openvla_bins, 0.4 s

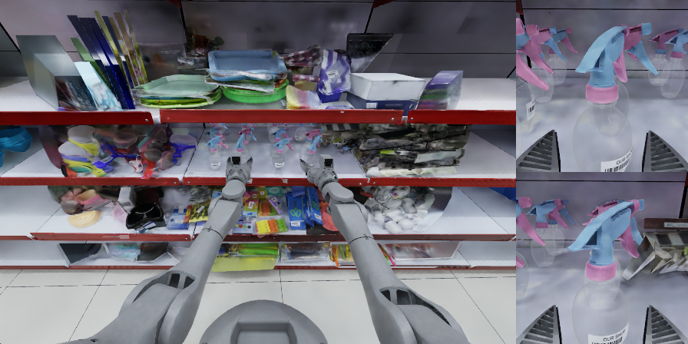R 256 -51 905, -2 -43 90, 100 -1 1, 92. L -85 -59 913, -1 -44 90, 100 0 1, 93. Camera 611, 0 -75 -66

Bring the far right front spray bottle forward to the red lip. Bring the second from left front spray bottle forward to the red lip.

128 125 135 128 128 128 178 128 125 135 129 128 128 178
